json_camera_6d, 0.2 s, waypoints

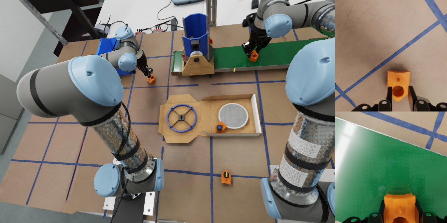R 443 -300 890, 22 41 88, 94 -33 -8, 39. L -119 -218 1019, 22 42 88, -73 -53 43, 25. Camera 859, -22 -41 -89
{"right": {"position": [0.443, -0.300, 0.890], "rotation": [-0.257, -0.849, 0.461, 0.941, -0.329, -0.081], "gripper": 0.039}, "left": {"position": [-0.119, -0.218, 1.019], "rotation": [-0.649, 0.738, -0.188, -0.730, -0.532, 0.430], "gripper": 0.025}}

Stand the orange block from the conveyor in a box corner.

{"right": {"position": [0.438, -0.310, 0.869], "rotation": [-0.257, -0.850, 0.460, 0.941, -0.329, -0.082], "gripper": 0.000}, "left": {"position": [-0.119, -0.218, 1.019], "rotation": [-0.648, 0.738, -0.188, -0.730, -0.532, 0.430], "gripper": 0.024}}
